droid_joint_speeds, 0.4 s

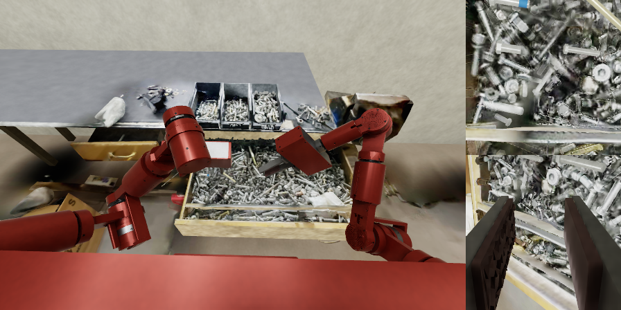R joints 136 -100 -79 -81 36 121 20, 440 -90 -15, 0 71 -71, 0 -71 -71, 22. L joints -124 -114 152 -103 -4 131 -67, 440 97 -10, 31 0 -95, 0 -100 0, 94. Torso joints 447. Base. Head 0 51. Camera 113 2 485, 61 2 -79, 3 -100 -1

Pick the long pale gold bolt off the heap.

[0.00, 0.00, 0.00, 0.00, 0.00, 0.00, 0.00, 0.77, 0.00, 0.00, 0.00, 0.00, 0.00, 0.00, 0.00, 0.01, 0.000, 0.010, -0.048, 0.000, 0.00, 0.00]
